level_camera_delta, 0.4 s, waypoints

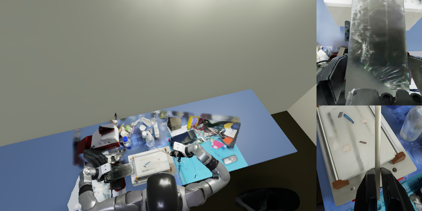R 59 997 332, -74 67 7, 16 7 98, 7. L -283 1052 240, 66 73 16, 26 -3 -96, 72. Camera 1150, -2 82 56, 100 2 0

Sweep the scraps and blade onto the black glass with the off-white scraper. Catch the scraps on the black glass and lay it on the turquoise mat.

R478495506503490505493 L501491509505501501487
